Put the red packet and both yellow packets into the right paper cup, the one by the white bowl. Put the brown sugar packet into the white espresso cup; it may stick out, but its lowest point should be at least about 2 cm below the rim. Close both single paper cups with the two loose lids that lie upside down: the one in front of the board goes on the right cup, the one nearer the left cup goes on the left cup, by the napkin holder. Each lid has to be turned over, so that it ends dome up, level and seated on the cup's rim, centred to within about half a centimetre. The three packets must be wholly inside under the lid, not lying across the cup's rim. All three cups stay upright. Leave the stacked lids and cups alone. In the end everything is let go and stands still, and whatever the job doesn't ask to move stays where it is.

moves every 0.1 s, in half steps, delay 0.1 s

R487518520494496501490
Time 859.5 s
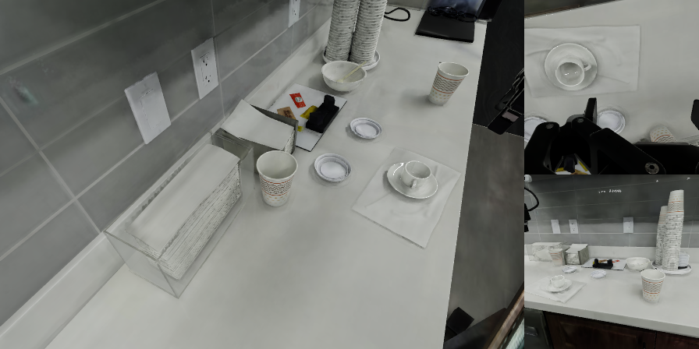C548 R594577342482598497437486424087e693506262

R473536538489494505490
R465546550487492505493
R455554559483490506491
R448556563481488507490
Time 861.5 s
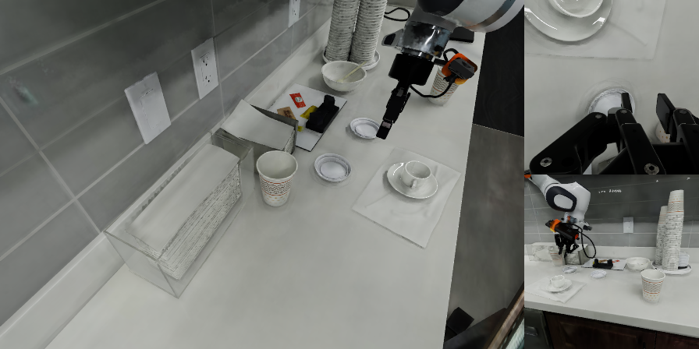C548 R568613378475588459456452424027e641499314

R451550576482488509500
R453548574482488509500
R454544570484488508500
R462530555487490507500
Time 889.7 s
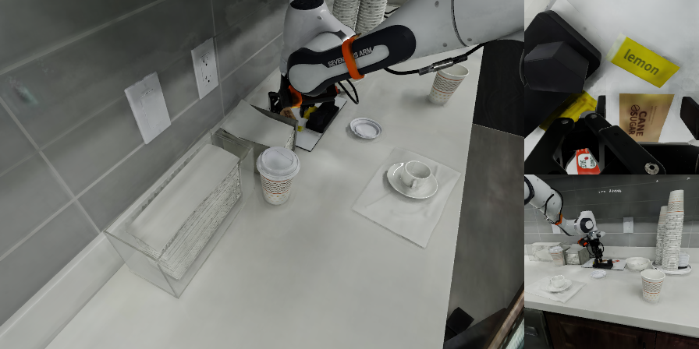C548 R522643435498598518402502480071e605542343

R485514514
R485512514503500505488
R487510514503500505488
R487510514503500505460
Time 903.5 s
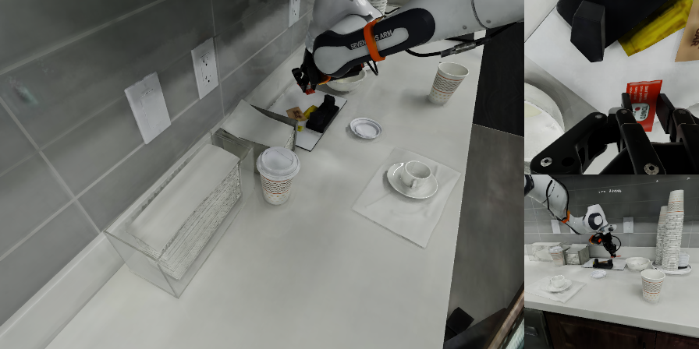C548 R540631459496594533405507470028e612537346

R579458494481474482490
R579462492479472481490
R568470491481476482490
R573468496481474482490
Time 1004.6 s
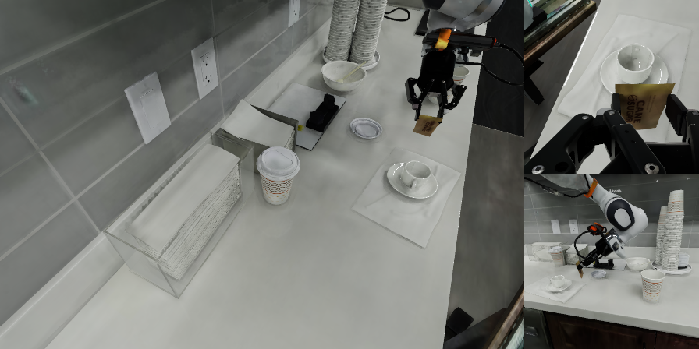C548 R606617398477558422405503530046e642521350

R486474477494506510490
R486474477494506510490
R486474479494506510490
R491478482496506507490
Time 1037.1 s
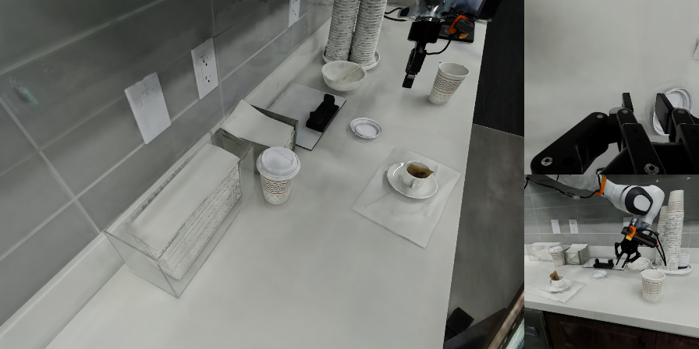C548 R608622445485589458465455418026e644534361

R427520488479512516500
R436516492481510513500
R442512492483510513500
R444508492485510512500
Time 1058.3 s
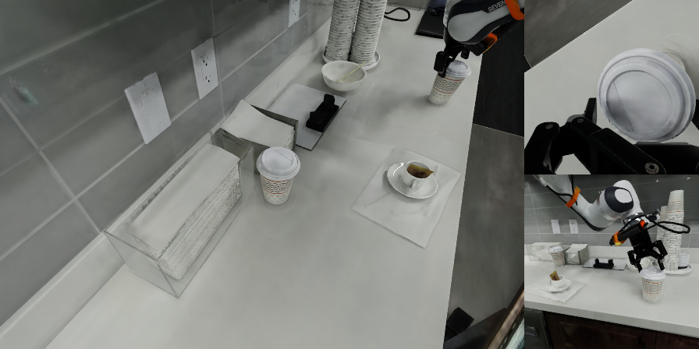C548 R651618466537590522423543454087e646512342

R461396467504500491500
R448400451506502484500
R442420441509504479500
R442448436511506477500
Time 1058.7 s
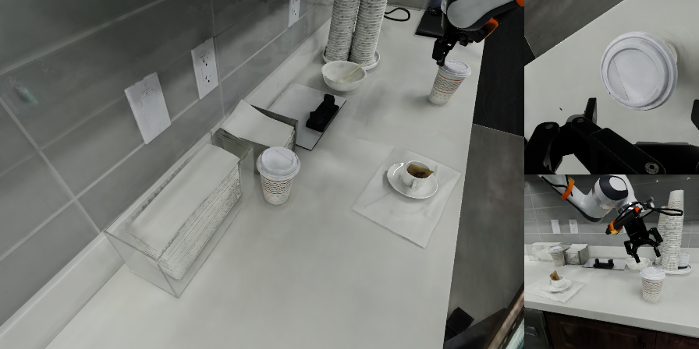C548 R644606464540588526425547453087e645509338

R461476444508506482500
R474486447509508485500
R484488453509508485500
R488484453509508487500
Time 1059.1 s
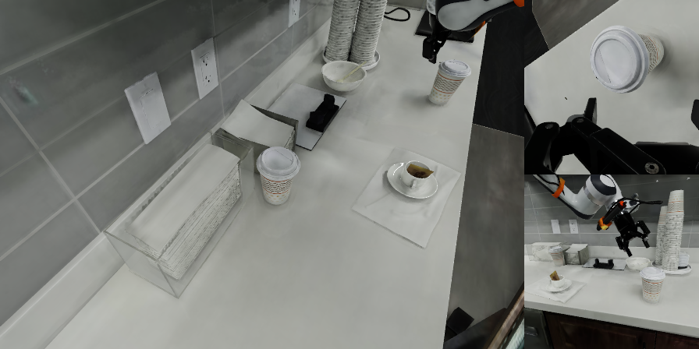C548 R635602459547584529429555455087e642507334

R487484456507506488500
R489482457506506490500
R494484460506506490500
R496484462506506490500
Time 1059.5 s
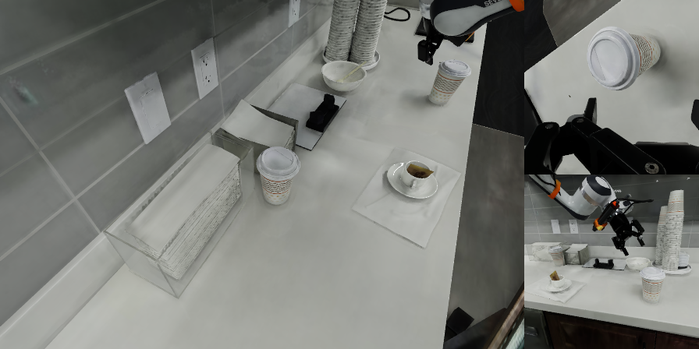C548 R631601457550581531432559457087e640507332

R497486464506506490500
R495486464506506492500
R497488466504506493500
R502488468505506495500
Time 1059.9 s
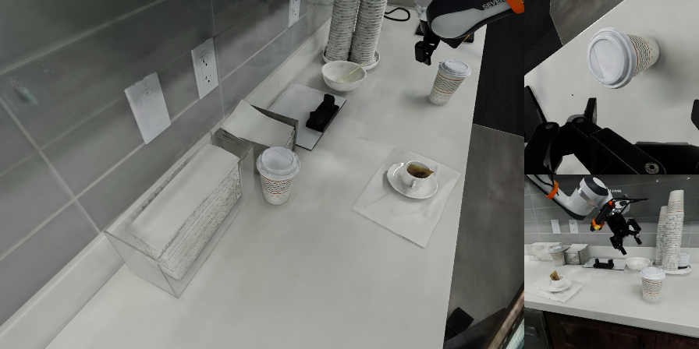C548 R629600455553579532433562458087e639506331

R507490471503506495500
R510490475503506495500
R510490475503506497500
R511490477503504497500
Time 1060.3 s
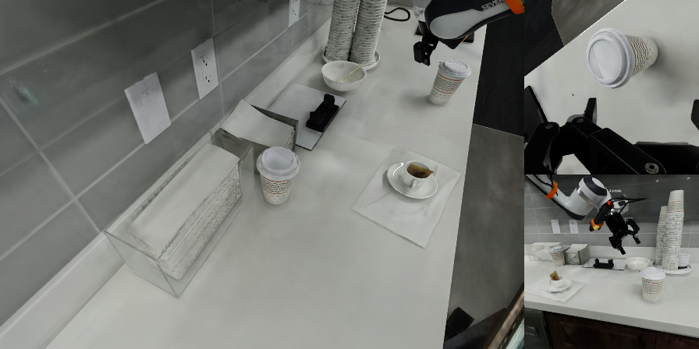C548 R629600454553578532434562459087e639506330

R507492478
R506494484
R504498491
R503500497
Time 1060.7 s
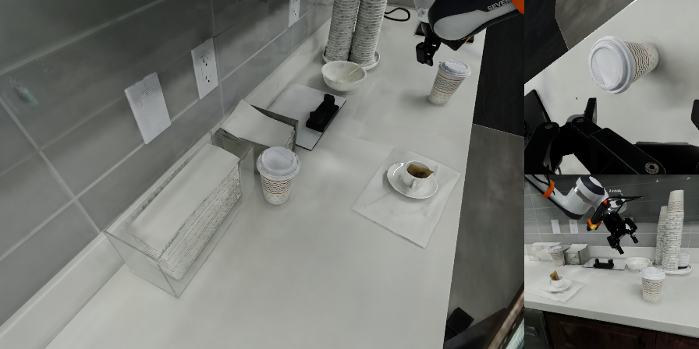C548 R629599451555577533434564460087e640505329

hold
R501502504
R501502506
R500502506
R500502506
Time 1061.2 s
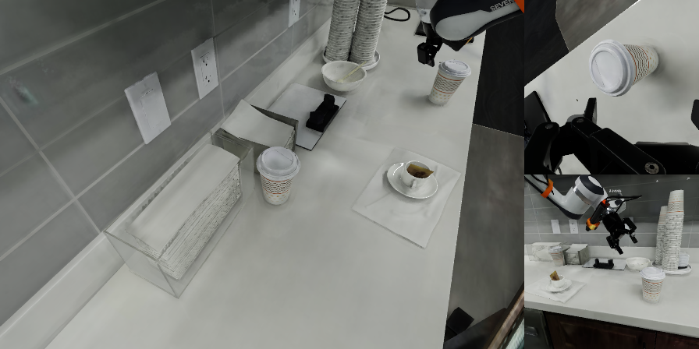C548 R630599451555577532434564461087e640504328

R497502505
R497502505
R497502505
R497502505
R499502504
R499502504
R499502504
R497502505
R497502505
R497500505
R499500504
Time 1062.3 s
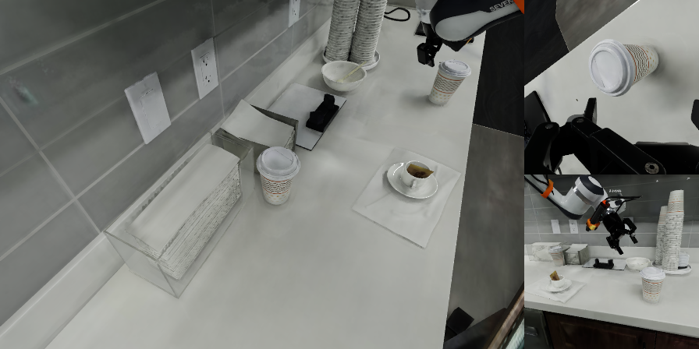C548 R630599451555577533434564460087e640504328

R499498504
R499498504
hold
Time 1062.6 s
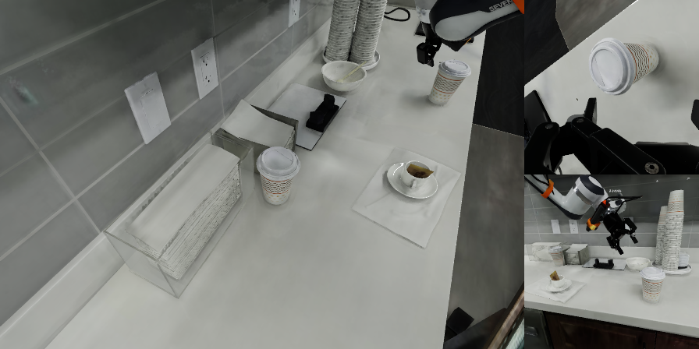C548 R630599451555577533434564461087e640505328

done
